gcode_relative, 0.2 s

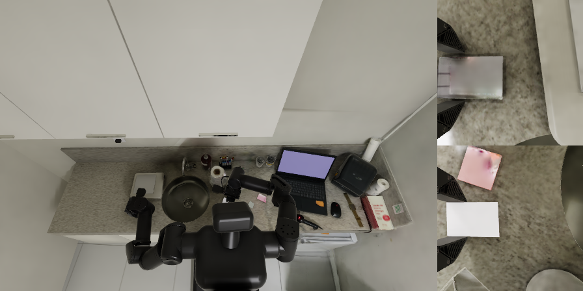R 324 -41 37, 0 -2 -100, 95 -33 0, 48. L 247 553 7, -2 0 -100, -13 -99 0, 68. Camera -112 36 1460, 54 0 -84, -1 -100 -1

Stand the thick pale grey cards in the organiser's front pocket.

T1 G91 G1 X6.6 Y25.0 Z-0.7 A0.2 B0.0 C-1.4 S33.6
T2 G91 G1 X-0.4 Y0.4 Z-0.1 A0.2 B0.1 C0.0 S37.0
